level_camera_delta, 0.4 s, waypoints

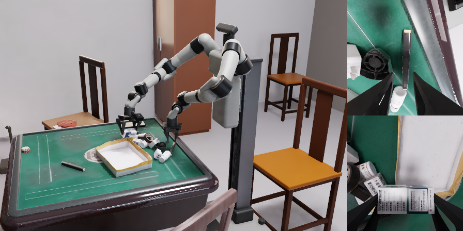R -239 740 1765, -5 97 -25, -78 -19 -60, 74. L -10 783 1755, -1 100 0, 99 1 -14, 33. Camera 840, 0 34 94, 100 0 0

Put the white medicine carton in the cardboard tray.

R493508428488509500495 L500500500500500500499
